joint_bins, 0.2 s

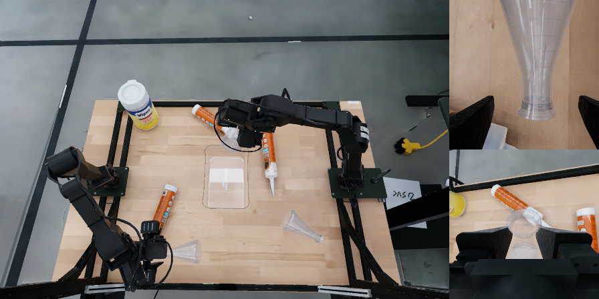R joints -9 111 114 -70 28 -101, 159 -39 242, 51 26 -82, 1 -96 -29, 32. L joints -57 101 63 -41 -21 -57, -260 232 67, 2 -39 -92, -100 -2 -1, 64. Camera -290 1 1029, 39 1 -92, 0 -100 -1

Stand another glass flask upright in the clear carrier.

147 135 133 128 152 122 0 128 128 128 128 128 128 205
